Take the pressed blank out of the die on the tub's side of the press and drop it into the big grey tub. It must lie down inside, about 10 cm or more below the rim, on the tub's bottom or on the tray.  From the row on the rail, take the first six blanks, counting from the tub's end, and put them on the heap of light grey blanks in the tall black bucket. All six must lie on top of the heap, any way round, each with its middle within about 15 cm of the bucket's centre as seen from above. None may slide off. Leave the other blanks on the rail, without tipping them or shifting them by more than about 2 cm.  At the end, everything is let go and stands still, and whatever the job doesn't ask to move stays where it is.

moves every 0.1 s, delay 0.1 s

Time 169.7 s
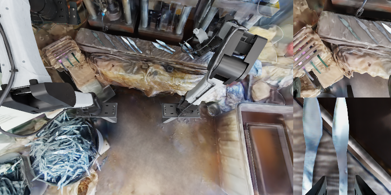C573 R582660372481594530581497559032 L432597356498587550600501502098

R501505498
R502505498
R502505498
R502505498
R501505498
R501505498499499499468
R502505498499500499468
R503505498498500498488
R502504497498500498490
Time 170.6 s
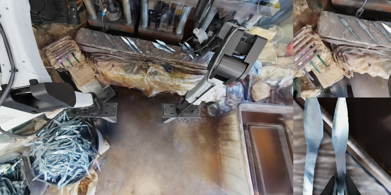C573 R581660372480593531581498559011 L432597356498587550600501502098

R502504497498500498490
R502504497498500498490
R503500496
R504495496
R507481492
R510467489
R513452485
R512440484
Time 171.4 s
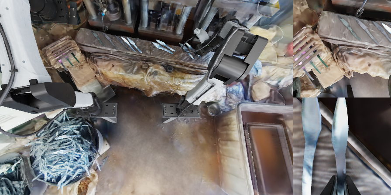C573 R585657370483595527582499558011 L432597356498587550600501502098

R506442486503498500490
R500450487503497501490
R495466490502497502490
R493476493502497502490
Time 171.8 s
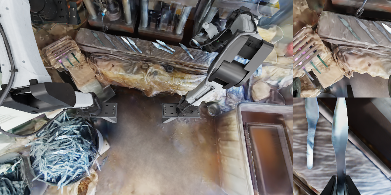C573 R588646366484595527582498557011 L432597356498587550600501502098

R493479498503497501490
R495479501505498501490
R496478502505498500490
R497478502505498500490
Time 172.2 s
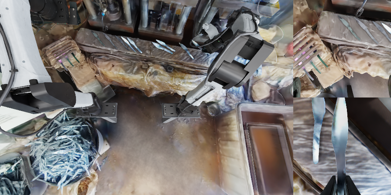C573 R587646365483595525581499558011 L432597356498587550600501502098

R496480503505498500490
R497487503504499501490
R496495501
R498500501
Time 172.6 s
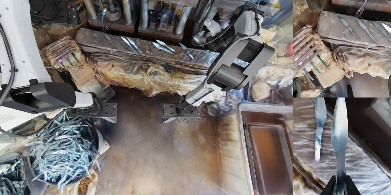C573 R587641365483594529581496559011 L432597356498587550600501502098

hold
hold
hold
hold
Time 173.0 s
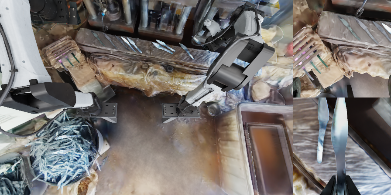C573 R586641366482594529581497559011 L432597356498587550600501502098

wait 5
R493501501500499500490
R485500502501498501490
R465499502502497501490
R446498502503495502490
R427497495505494504490
R420495491506494505490
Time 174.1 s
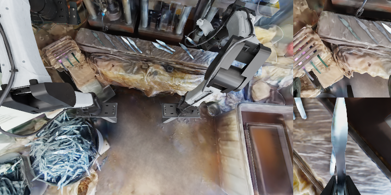C573 R571641366478593529575497566011 L432597356498587550600501502098

R418497484507495507490
R418498480506495509490
R422501473505495509490
R424501469503494508490
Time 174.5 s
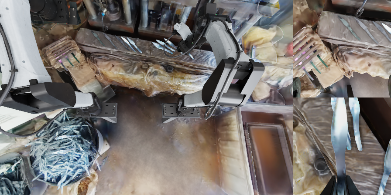C573 R543640358469590530566498575011 L432597356498587550600501502098

R428502461501492506490
R432503456500491503490
R440505449500491500490
R447506445500491498490
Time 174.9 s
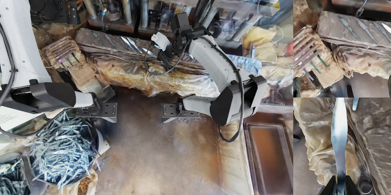C573 R518640341459588522549502587011 L432597356498587550600501502098

R457506440501491498490
R463506438501492498490
R472506436502492499490
R477506436503492499490
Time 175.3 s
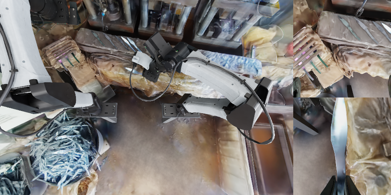C573 R502641316456589511529502596011 L432597356498587550600501502098

R478506440503490501490
R474505443503489502490
R464506447503486503490
R454506447503484504490
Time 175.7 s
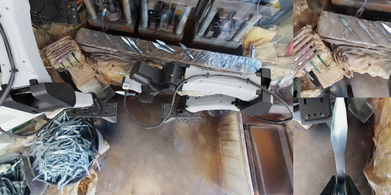C573 R495643292455589500506503600011 L432597356498587550600501502098

R448506444503482505490
R443501440503481508490
R444499436502481511490
R447501435501483511490
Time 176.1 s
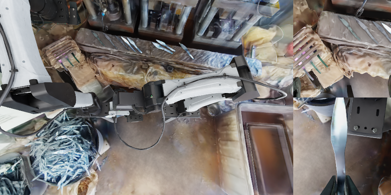C573 R482648270459591488479503598011 L432597356498587550600501502098

R443501443501488511490
R436499450500493511490
R421498464500500513490
R413499473499504513490
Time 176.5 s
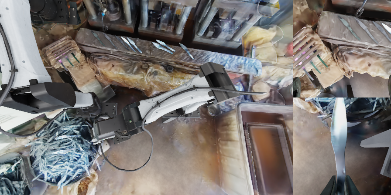C573 R466651251458589481464503593011 L432597356498587550600501502098

R408506481500507513490
R408511484500508512490
R411521488500509511490
R414527491500509511490
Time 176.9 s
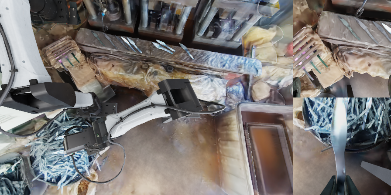C573 R439657242452586481467502594011 L432597356498587550600501502098

R418536495500510511490
R421542498500510511490
R428548500500510511490
R434551501499509510490
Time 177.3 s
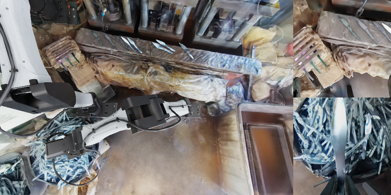C573 R416672238446583483473501596011 L432597356498587550600501502098

R446550503500508510490
R455547504500508509490
R468539504500507508490
R474532503500506507490
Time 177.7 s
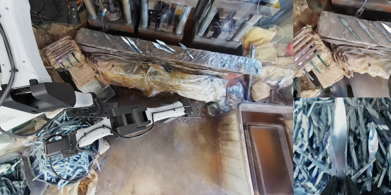C573 R403691237443581485476502597011 L432597356498587550600501502098

R481522503501505507490
R483516504501504507490
R486511505501504506490
R486508505501504506490
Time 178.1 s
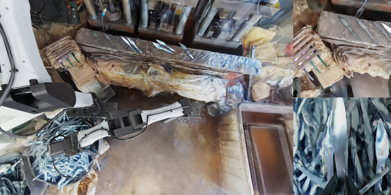C573 R401699237442580485477502597011 L432597356498587550600501502098

R488505505501504506490
R490503506501504505490
R491502506501504505490
R491502506502504505490
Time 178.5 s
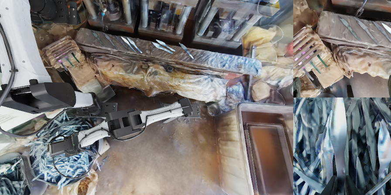C573 R400700236441580485477502597011 L432597356498587550600501502098

R491502506502504504490
R492502506502504504490
R493502506502504504490
R495502506501504503490
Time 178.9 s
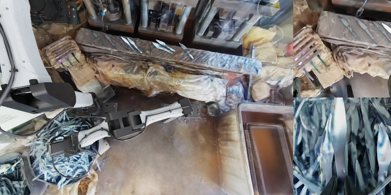C573 R399700237440578486478501598011 L432597356498587550600501502098

R496502504501503502490
R499503503
R500503502
hold
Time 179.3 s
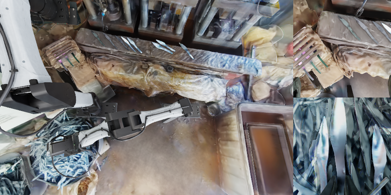C573 R398701238438578488481499598011 L432597356498587550600501502098

hold
hold
hold
R500498499499499500517
R500499499499499500517
